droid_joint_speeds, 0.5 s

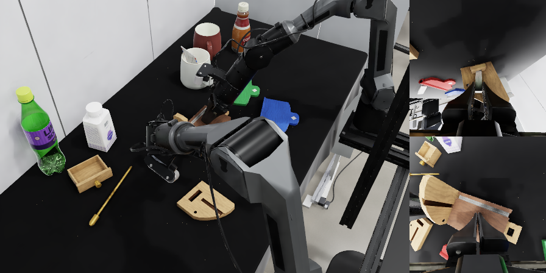R joints 31 106 -64 10 21 12, 367 -53 51, 41 36 -84, 27 -92 -27, 0. L joints -20 108 -68 -60 44 -54, 363 50 66, 16 -69 -71, 95 -8 29, 13. Camera -2 635 787, 33 -61 -72, -88 -48 0

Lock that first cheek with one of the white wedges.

[0.00, 0.00, 0.00, 0.01, 0.00, 0.00, 1.00, 0.00, 0.15, -0.30, 0.30, 0.23, -0.45, 1.00]
